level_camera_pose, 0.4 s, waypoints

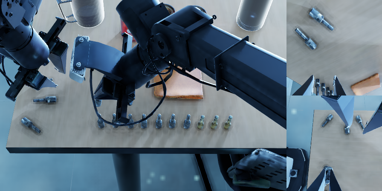R -81 590 363, -64 77 2, 4 1 100, 5. L -172 615 415, 21 97 11, 49 -20 85, 28. Camera 698, 0 86 52, 100 0 0
R480647341436577502504501600005 L457654354521597511549480585028

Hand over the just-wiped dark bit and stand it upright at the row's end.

R472659337448586504508500600000 L444660352501600500493500600028
